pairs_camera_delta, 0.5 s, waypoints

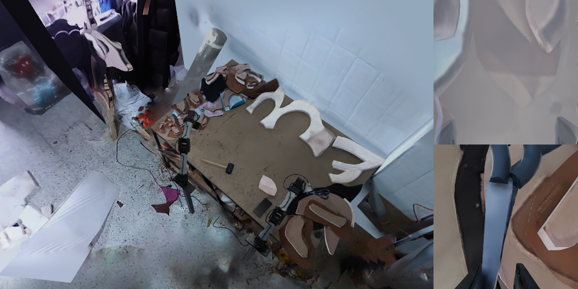R 721 393 2454, 72 28 64, 13 85 -51, 22. L -204 -174 2804, 15 11 98, 92 35 -18, 67. Camera 2525, 0 -45 -89

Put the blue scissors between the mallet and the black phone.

R: position x=-30 y=-42 z=+13 rotation rx=+4.5 ry=-0.2 rz=-7.8 grip=-10 | L: position x=+10 y=+1 z=-63 rotation rx=+3.1 ry=+1.5 rz=-1.1 grip=-10
